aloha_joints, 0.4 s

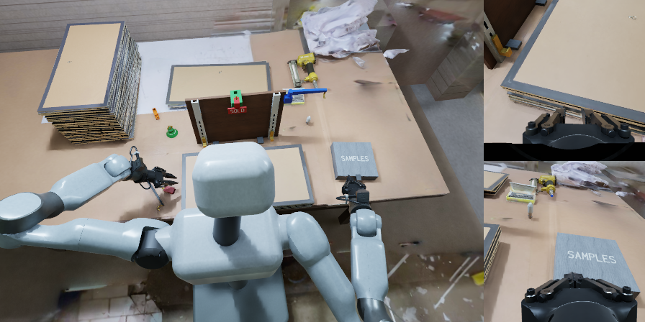R joints 38 -66 -84 134 54 -22 -10, 278 -531 117, 82 -19 -53, -11 -98 19, 0. L joints 79 27 -21 -119 -63 5 36, 344 226 87, 15 -60 -79, -97 -25 0, 27. Camera -193 -37 1215, 47 -3 -88, -9 -100 -1
[1.372, 0.465, -0.375, -2.076, -1.092, 0.082, 0.625, 0.30, 0.657, -1.158, -1.461, 2.340, 0.936, -0.381, -0.169, 0.00]

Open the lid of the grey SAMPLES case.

[1.372, 0.465, -0.375, -2.076, -1.092, 0.082, 0.625, 0.30, 0.621, -1.170, -1.496, 2.317, 0.924, -0.334, -0.156, 0.00]
